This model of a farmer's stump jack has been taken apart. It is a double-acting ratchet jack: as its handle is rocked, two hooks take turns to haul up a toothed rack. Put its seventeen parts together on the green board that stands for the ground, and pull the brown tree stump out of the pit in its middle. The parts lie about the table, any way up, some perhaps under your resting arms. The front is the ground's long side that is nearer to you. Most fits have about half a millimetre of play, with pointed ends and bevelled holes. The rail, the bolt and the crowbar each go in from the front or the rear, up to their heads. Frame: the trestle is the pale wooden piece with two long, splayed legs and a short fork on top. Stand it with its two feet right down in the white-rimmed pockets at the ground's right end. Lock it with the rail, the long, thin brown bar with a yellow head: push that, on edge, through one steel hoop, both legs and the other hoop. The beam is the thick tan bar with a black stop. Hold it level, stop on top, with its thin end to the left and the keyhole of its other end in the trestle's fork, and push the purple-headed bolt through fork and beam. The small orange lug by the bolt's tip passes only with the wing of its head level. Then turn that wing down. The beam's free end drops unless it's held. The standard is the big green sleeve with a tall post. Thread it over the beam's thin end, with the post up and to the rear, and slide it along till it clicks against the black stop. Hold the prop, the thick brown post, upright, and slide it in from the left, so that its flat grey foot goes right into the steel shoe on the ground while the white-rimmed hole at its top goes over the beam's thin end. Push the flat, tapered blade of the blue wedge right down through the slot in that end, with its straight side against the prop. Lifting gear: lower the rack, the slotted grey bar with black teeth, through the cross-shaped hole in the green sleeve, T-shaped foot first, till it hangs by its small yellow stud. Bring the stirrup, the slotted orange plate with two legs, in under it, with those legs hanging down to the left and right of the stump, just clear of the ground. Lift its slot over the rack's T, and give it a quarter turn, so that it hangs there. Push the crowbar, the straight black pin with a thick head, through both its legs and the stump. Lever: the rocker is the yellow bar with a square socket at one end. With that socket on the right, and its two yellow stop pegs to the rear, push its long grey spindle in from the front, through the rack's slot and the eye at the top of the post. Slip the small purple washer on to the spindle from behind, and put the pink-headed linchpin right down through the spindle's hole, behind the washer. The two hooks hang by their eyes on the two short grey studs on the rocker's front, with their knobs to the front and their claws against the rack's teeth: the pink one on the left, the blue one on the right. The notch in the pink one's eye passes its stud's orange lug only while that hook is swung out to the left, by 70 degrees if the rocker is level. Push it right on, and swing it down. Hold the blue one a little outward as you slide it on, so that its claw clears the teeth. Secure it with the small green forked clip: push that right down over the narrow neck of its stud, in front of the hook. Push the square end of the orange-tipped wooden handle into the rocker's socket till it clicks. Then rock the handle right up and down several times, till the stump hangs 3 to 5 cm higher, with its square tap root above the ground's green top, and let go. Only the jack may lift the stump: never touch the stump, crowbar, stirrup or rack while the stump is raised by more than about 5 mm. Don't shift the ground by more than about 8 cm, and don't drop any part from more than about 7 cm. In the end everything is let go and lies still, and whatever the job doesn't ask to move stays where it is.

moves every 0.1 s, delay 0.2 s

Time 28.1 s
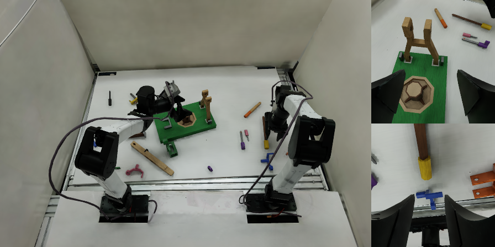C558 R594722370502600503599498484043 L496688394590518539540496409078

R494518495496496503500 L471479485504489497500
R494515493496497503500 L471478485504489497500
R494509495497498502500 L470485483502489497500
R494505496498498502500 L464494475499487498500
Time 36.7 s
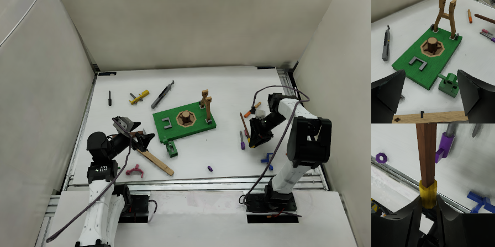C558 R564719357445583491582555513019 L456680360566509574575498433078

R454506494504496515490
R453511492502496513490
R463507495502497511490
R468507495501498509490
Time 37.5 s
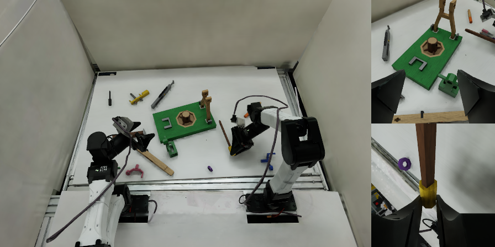C558 R544725352435574486572567520019 L456680360566509574575498433078

R483505491497498506490
R485502495498499505490
R487500500498499505490
R488499503499499505490
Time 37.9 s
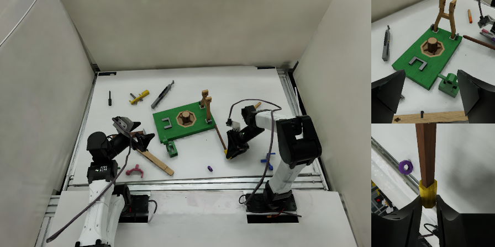C558 R541728350434573483571568520019 L456680360566509574575498433078

R488498505499498505490
R488496507500498505490
R488494507501498505490
R490494505502499505490
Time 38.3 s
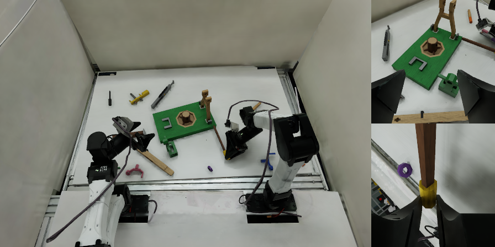C558 R540730350435573481571568518019 L456680360566509574575498433078

R490493506502499505490
R490493506502499505490
R490493506502499505490
R490494506502499505490
R491494506503498505490
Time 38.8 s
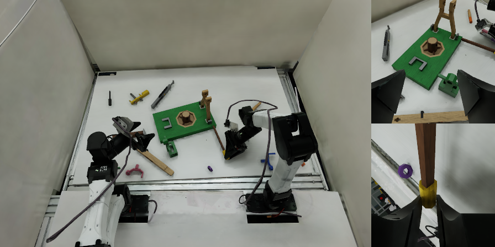C558 R539730350435573480571568517020 L456680360566509574575498434078

R492495506504498505490
R494496506504498505490
R495497507504499504490
R496498507504499504490
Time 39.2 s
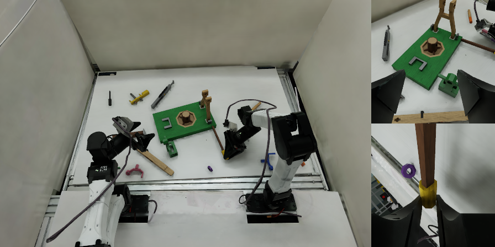C558 R538729350434572479570569516019 L456680360566509574575498434078

R497498507505499503490
R497498507505499503490
R498499507505499502490
R498499507505499502490
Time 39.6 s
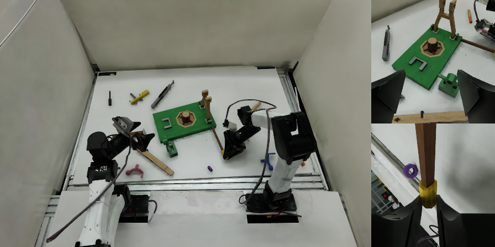C558 R538729350433571479569570516019 L456680360566509574575498434078

R498499507505499502490
R498499506504499502490
R498499506504499502490
R498499506504499502490
R498499506504500502490
R498499506503500502490
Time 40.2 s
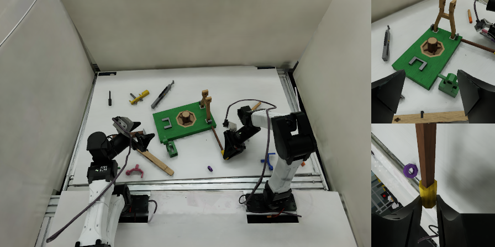C558 R538729350433571479569570517019 L456680360566509574575498434078

R504502492495501497490
R505502489494502496490
R505502489494502496490
R505501491497501498490
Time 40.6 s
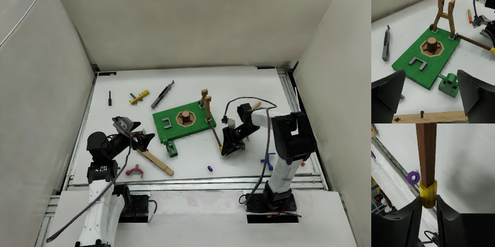C558 R536728354429569484565572524019 L456680360566509574575498434078

R504500492500500499490
R507499485498500499490
R510499479497500498490
R511499476495501497490
R512501480492501496490
R512503484489501494490
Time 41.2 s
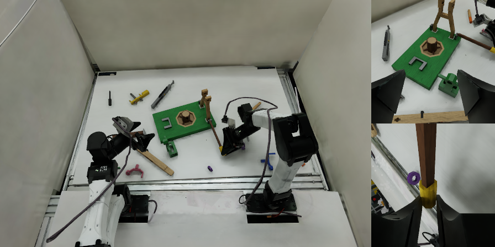C558 R535726354428568487563572529019 L456680360566509574575498434078

R511505488487501493490
R511504489487502493490
R510507489486502493490
R510510486485502493490
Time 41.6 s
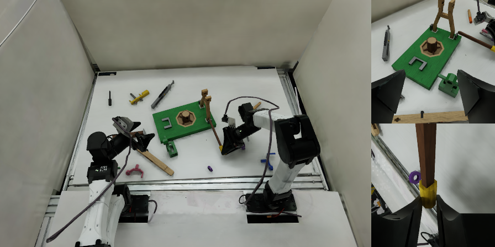C558 R535725356428568487562572531019 L456680360566509574575498434078

R509511487485501493490
R509510486486501493490
R509508483487501493490
R510507481487502493490
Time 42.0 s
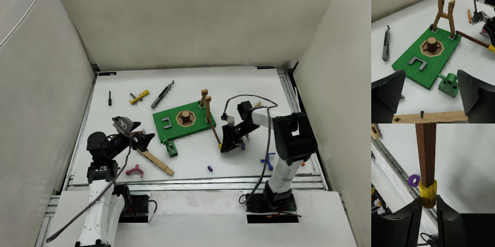C558 R535726358428568486562572531019 L456680360566509574575498434078

R511507480487502493490
R511507481487502493490
R511507481487502493490
R510507481487502493490
R509506483489502494490
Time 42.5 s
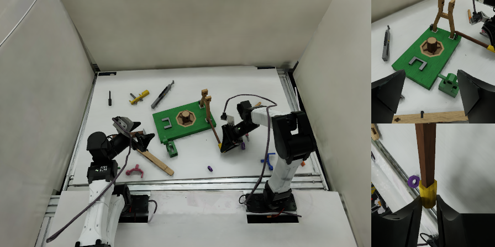C558 R535726357428568485562572529019 L456680360566509574575498434078

R508505487491502495490
R508505488492501495490
R507505489493501495490
R506504491494501496490
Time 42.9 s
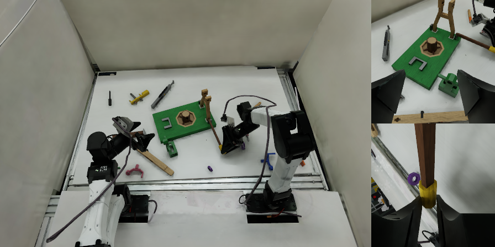C558 R535727356429568483563573527019 L456680360566509574575498434078

R504504494496501496490
R504504495497501497490
hold
R496496506505499503490
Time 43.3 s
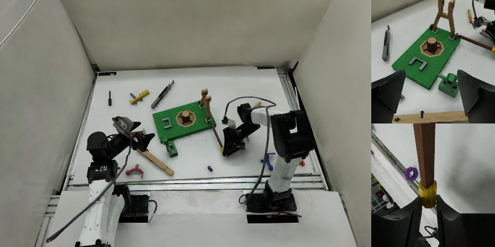C558 R538729352433571477569570519019 L456680360566509574575498434078

R494495509506499504490
R494495508506499504490
R495495507505499504490
R495495507505499504490
R495495507505499504490
R495495507505499504490
R501499501503500502490
R507502495500501500490
R507501488
R508500480498500500490
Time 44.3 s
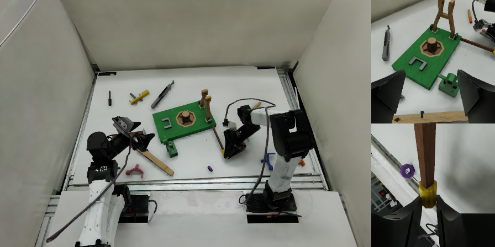C558 R538730351433571478569570519019 L456680360566509574575498434078

R505496478497499500490
R502492483497497501490
R499492492497498501490
R498495496496498501490
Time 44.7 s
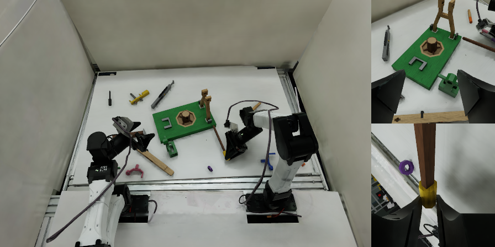C558 R539729349432571480567571522020 L456680360566509574575498434078

R498497501496499500490
R497499504496499500490
R498502503494500499490
R498505501493500498490
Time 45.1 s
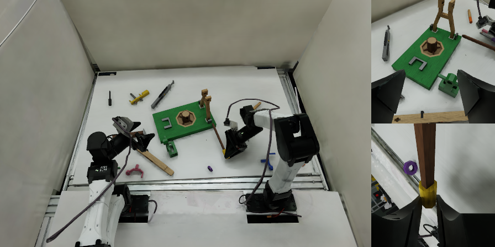C558 R538727352431570482565571525020 L456680360566509574575498434078

R499506499492499498490
R498506499492499498490
R499505499492499498490
R499505495492499498490
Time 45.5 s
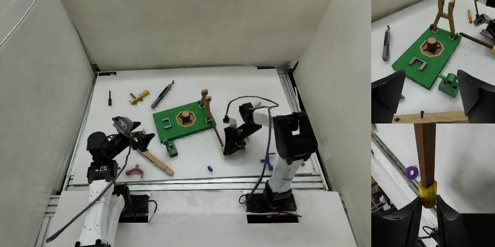C558 R538727355430570482565572525020 L456680360566509574575498434078

R500505492492499498490
R501505490492500497490
R501505490492500497490
R501505490492500497490
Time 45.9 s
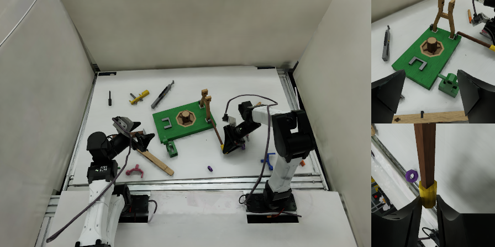C558 R537727356430569482565572526020 L456680360566509574575498434078

R501505489492500497490
R501505490492500497490
R501505490493500497490
R502505491494500497490
R504504492495500496490
R504503493496500496490
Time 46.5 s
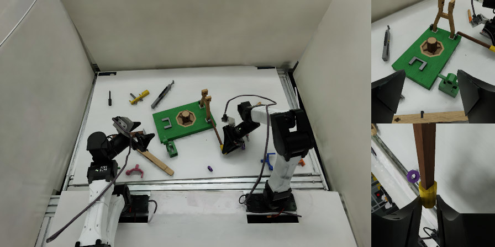C558 R536727356430568480564573524019 L456680360566509574575498434078

R504503494497500497490
R504503496497500497490
R504503497498500497490
R500501503
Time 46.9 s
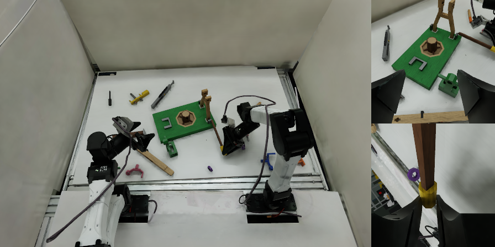C558 R537728353432569476566572520019 L456680360566509574575498434078

R498498507506500502490
R497497508506500503490
R497497507506500503490
R497497506505500503490
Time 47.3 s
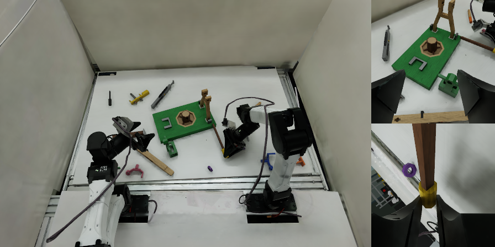C558 R538729352434570474568571517019 L456680360566509574575498434078

R498496504504500503490
R498496503503500502490
R498496502
R498497501
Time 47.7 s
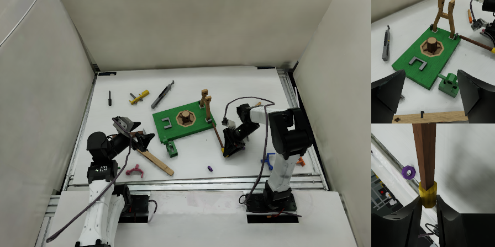C558 R538729353433570476568571520019 L456680360566509574575498434078

R499498500
hold
hold
R500498498498498501490
R501498497496497500490
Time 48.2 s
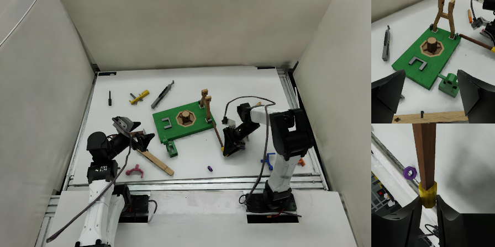C558 R538729354432570477567571521020 L456680360566509574575498434078

R500498500496496500490
R498499503496496499490
R498502504496497499490
R499504501496498499490
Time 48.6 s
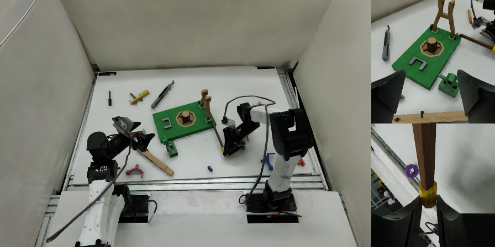C558 R537727354432570476566572522020 L456680360566509574575498434078

R500505498496498499490
R500504499497498499490
R499504500497499499490
R499504500497499499490
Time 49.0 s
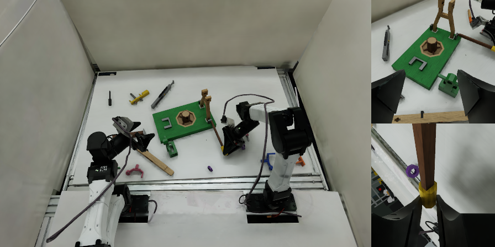C558 R537727354433569474566572522020 L456680360566509574575498434078

R499504500
R500502499
hold
hold
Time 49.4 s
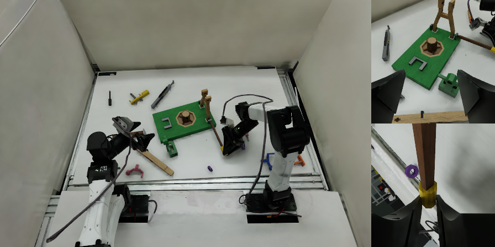C558 R537728354433569472566572521020 L456680360566509574575498434078

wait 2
R500500502
R500500503
R499500503
R499501503
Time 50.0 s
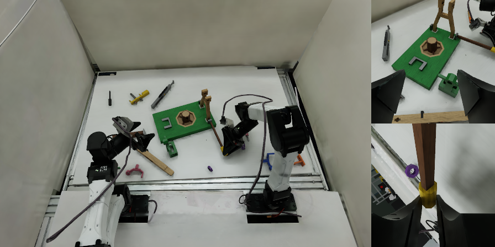C558 R537728354433569472566572521020 L456680360566509574575498434078

R499502503
R499502504
R499502503
hold
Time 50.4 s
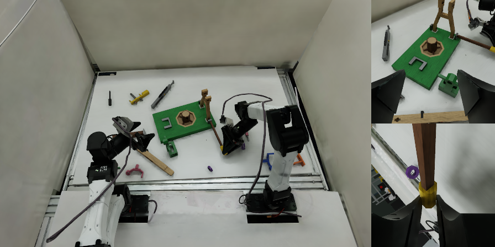C558 R537728355433569472566572521020 L456680360566509574575498434078

hold
hold
R499500505
R497499510
R496499515
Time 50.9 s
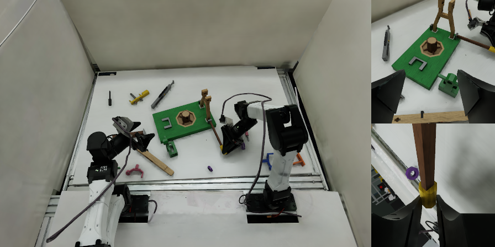C558 R536728356433569472566572521020 L456680360566509574575498434078

R495499518
R495499518
R495499517
R495499517
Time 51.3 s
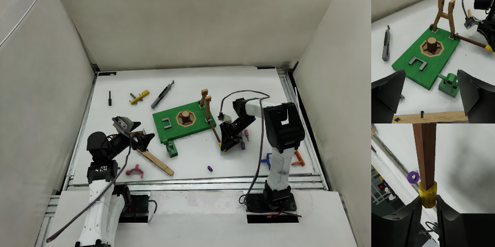C558 R535728361434569471566572522020 L456680360566509574575498434078

R494499517
R494499517
R494499516
R494499516
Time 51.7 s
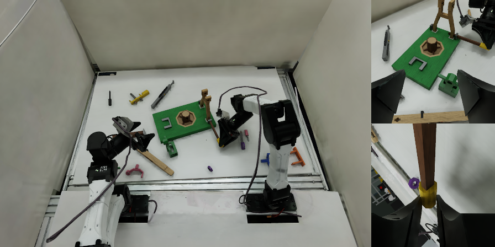C558 R533728366434569472566572522020 L456680360566509574575498434078

R494499516
R494499516
R494498516
R495498515497501499490
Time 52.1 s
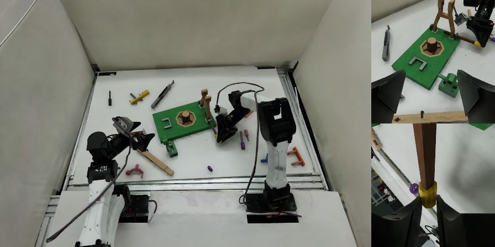C558 R531728372434569472566572523020 L456680360566509574575498434078

R495498515497501499490
R495498515497501499490
R495499514
R495498514
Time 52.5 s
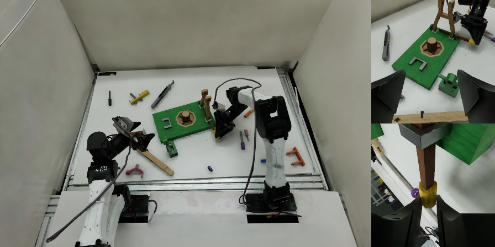C558 R529728378434569471566572523020 L456680360566509574575498434078

R495499514
R495498514
R495499514
R495500513
